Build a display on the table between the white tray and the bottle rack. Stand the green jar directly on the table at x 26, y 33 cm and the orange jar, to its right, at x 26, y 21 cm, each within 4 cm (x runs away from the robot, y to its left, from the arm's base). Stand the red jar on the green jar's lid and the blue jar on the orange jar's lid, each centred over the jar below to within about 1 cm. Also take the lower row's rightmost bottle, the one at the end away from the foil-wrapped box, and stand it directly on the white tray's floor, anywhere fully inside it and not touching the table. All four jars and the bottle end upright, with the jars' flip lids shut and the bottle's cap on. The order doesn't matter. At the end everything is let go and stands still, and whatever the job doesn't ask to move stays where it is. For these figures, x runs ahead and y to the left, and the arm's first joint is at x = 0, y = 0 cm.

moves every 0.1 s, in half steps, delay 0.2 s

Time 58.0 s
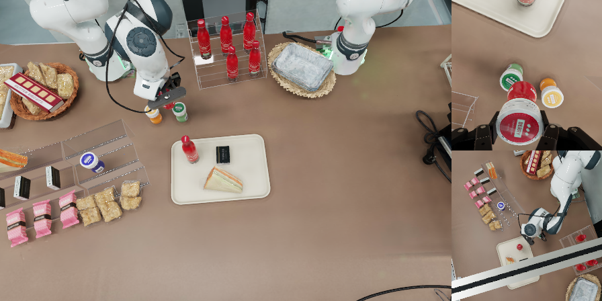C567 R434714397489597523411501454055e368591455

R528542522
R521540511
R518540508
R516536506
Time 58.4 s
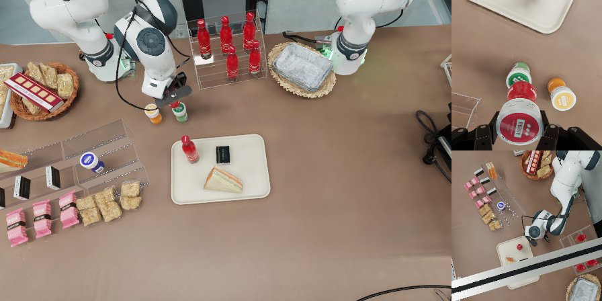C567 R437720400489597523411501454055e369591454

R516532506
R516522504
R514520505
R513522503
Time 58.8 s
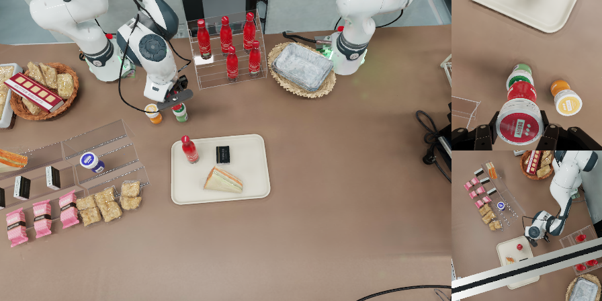C567 R437725401490596524411502455055e370592451

R513524503
R511524502
R511520502
R510514500
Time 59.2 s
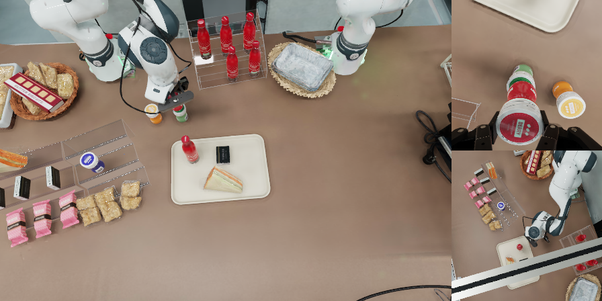C567 R438727401490596525410502456055e371592449

R510510500
R510506500497500505490
R510506500497500505490
R510506500497500505490
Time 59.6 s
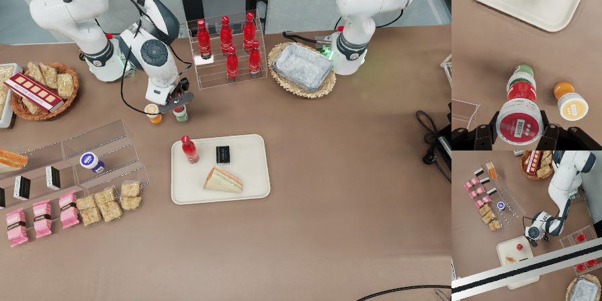C567 R438728401491596525410503456055e371592448

R508506500
R508504498
R507500496
R507498494
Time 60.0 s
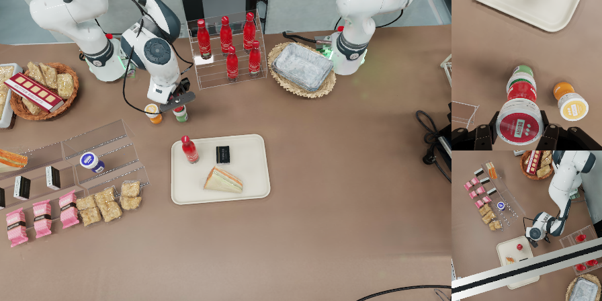C567 R438729402489597523410500456055e372592448

R505498497
hold
hold
R496498501
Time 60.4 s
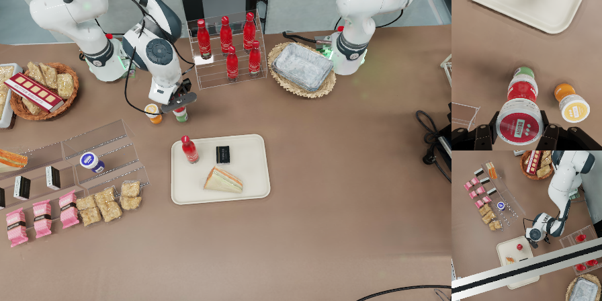C567 R440729401489597523410500456055e372593447

R496498501
R496498501
R496498501
R496498501
R496498501
R496498501
R496498501500500502534
R496498501500500500534
R498498499500500500534
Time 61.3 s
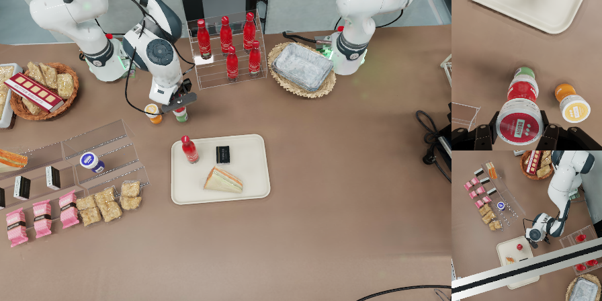C567 R439729401489596524410500456055e372593447

R498498499500500500526
R498472499500500500517
R498446499500500500509
R484414483
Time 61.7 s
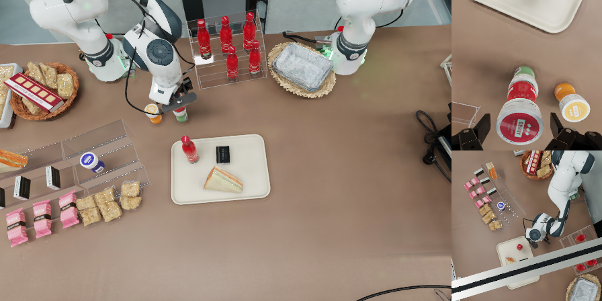C567 R439728401488596524410500456089e372592448

R468394471
R450406457
R439428451
R434450450501498494500
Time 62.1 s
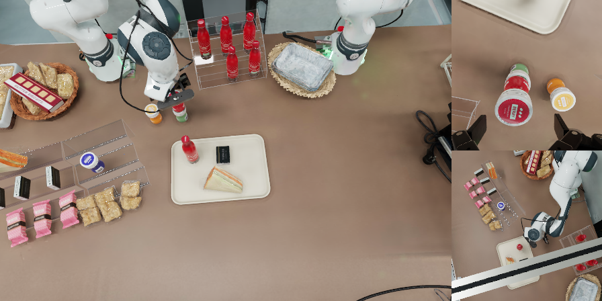C567 R436716397486596523410497456089e369591452

R450472465502498493500
R452484462503498495500
R446490458
R438490447
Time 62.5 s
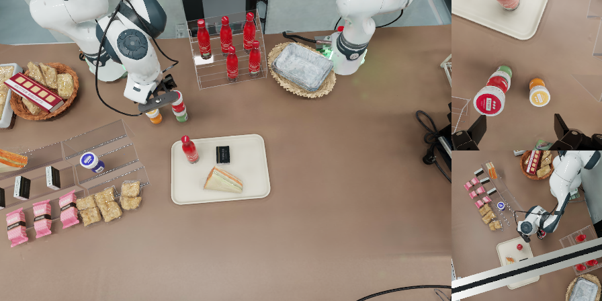C567 R426710389487596523410498457089e366591456

R448490455
R447492453499494496500
R444496450500494498500
R437498443500494498500
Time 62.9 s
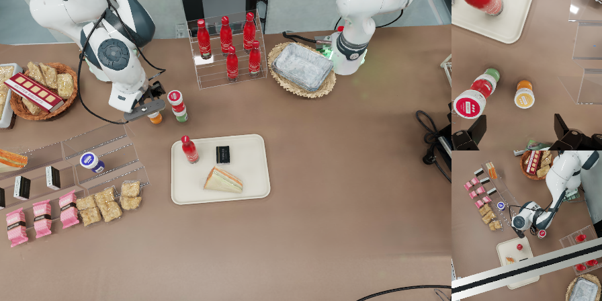C567 R418709382488596524409499458089e365590455

R450500455
R451502450501494498500
R448506447501494498500
R442510438501494498500
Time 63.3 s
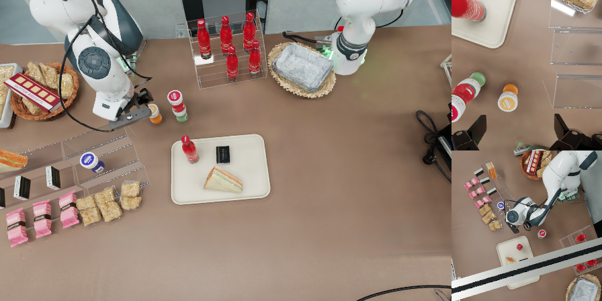C567 R408708374488597523409498458089e364590454

R455510449503496497500
R454512445503496497500
R451514442503494497500
R443514434501494498500
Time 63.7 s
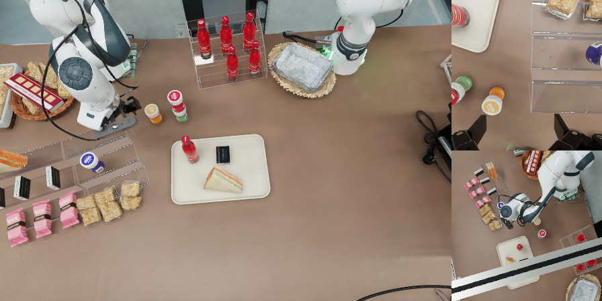C567 R399708367488597523409498458089e363591450

R456514447503494495500
R453514444503494495500
R452516440501494498500
R445516433501494498500
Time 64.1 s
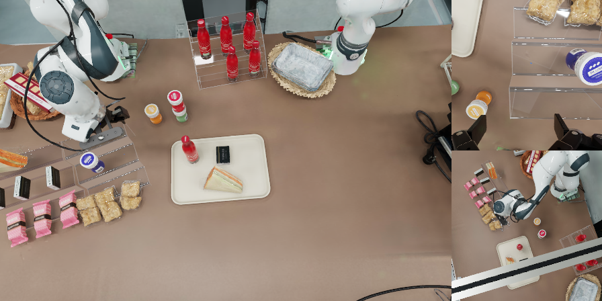C567 R390709359488596523409499458089e362591446

R458516444501494498500
R455520441501496496500
R455522441501494496500
R452522440501494496500
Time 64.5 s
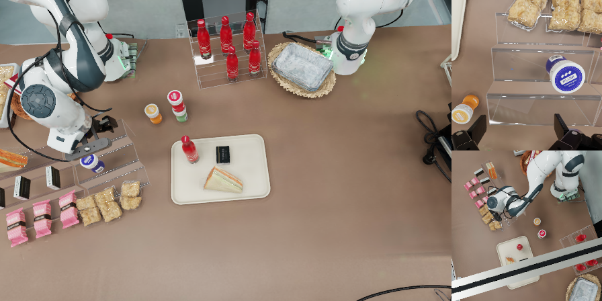C567 R382710351487596523409498458089e361592440

R465520449501494496500
R472522453501494498500
R477522458500494498500
R480520462500494498500
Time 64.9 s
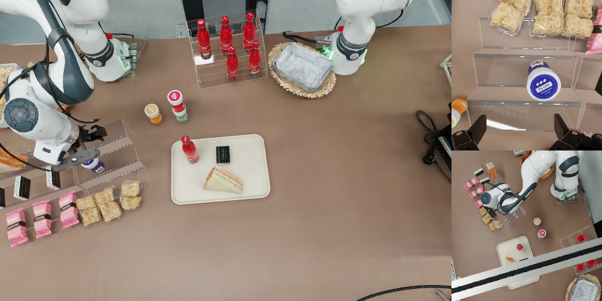C567 R374711345488596524409499458089e360594435

R484518467499494496500
R486518468499494496500
R492516475499494496500
R494518477499494496500
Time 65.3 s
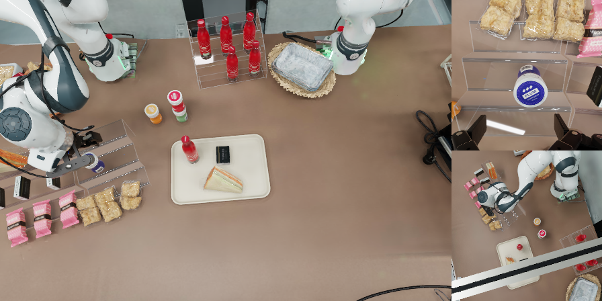C567 R371712341488596524409499458089e360595432

R495522479499494496500
R495524479499494496500
R494526477499494496500
R497522478497494497500
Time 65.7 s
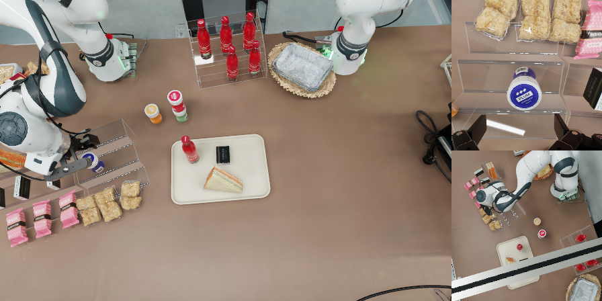C567 R369713340488596525409499458089e359596430

R502518481497494497500
R504514483497494497500
R504514484497494497500
R504512484497494497500
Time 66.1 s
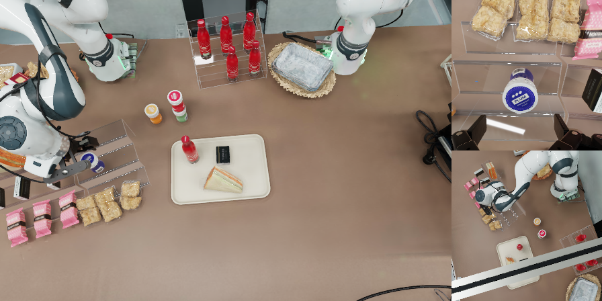C567 R368715339488596525409500458089e359596429

R504514484497494497500
R505512486497496497500
R504510491
R503504495
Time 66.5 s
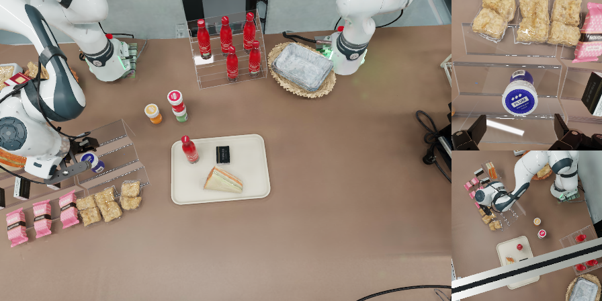C567 R369716338488596524410500456089e359596428

hold
hold
hold
hold
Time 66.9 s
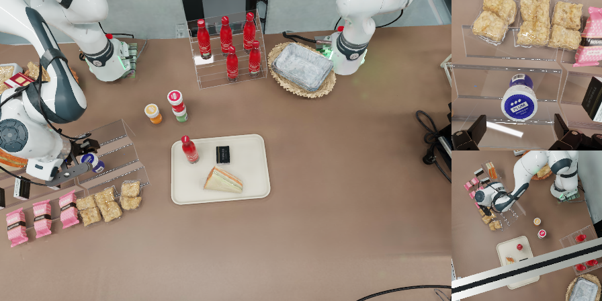C567 R369716337488596524410500455089e359597427

hold
R503516503
R505532505
R505544505
R504552507
R502548510
R502542510
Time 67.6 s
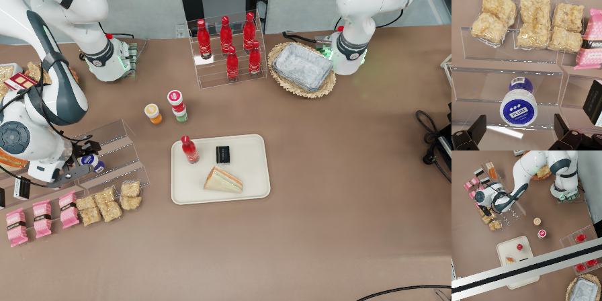C567 R369720336489597524411501455089e359598425

R500532508
R500524508
R498516509
R498510509
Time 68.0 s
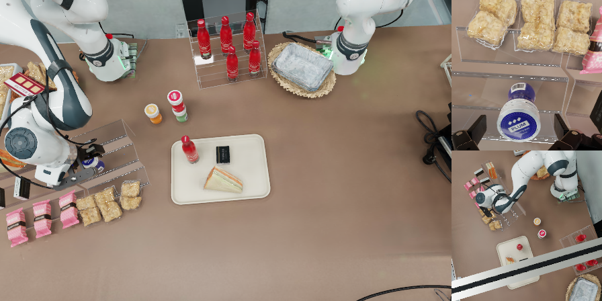C567 R370725336490597524411502455089e359599423

R498506509
R498504509
R498504509499500504460
R498504509499500504460
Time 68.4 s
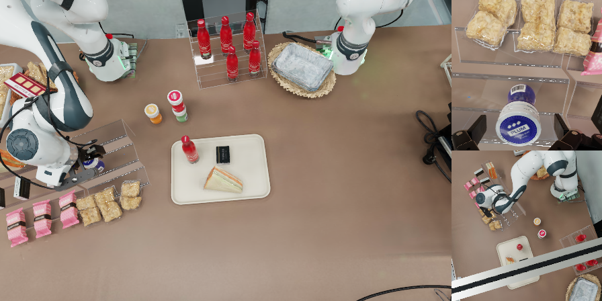C567 R370726336490597524411502455089e359599422

R498504509499502504460
R500502508499502502460
R501482506499502502460
R501460504499500502460
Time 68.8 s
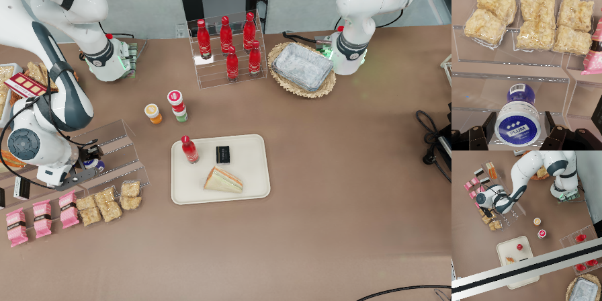C567 R369727337489596524411501455058e359599422

R499444504498500500460
R497430505500500502460
R496440509502500501460
R498456509
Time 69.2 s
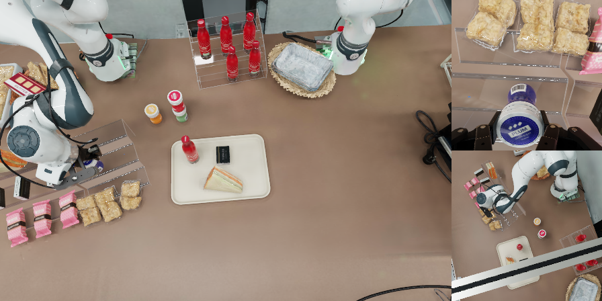C567 R370723336488597522411500455055e359598424

R500472508
R502482508
R502486508
R503486503
